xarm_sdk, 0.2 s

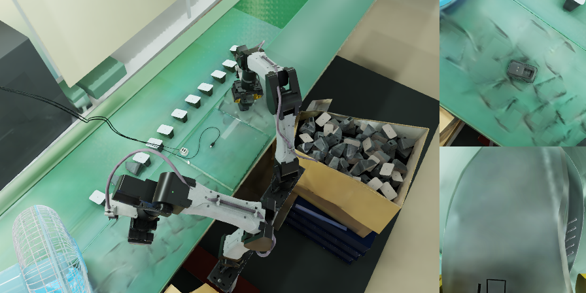R 314 -387 80, 2 -1 -100, -68 -74 -1, 65. L 244 288 312, 42 22 -88, 56 -83 6, 93. Camera -103 396 1167, 30 -42 -86, -82 -57 0
right.set_servo_cartesian([314.2, -387.4, 79.8, -179.6, -1.4, -42.6])
right.set_gripper_position(587)
left.set_servo_cartesian([243.6, 288.0, 312.4, 175.8, -28.2, 36.1])
left.set_gripper_position(842)

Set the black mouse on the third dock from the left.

right.set_servo_cartesian([314.7, -388.0, 80.8, -179.7, -1.9, -42.6])
right.set_gripper_position(850)
left.set_servo_cartesian([243.7, 288.1, 312.5, 175.8, -28.2, 36.1])
left.set_gripper_position(847)
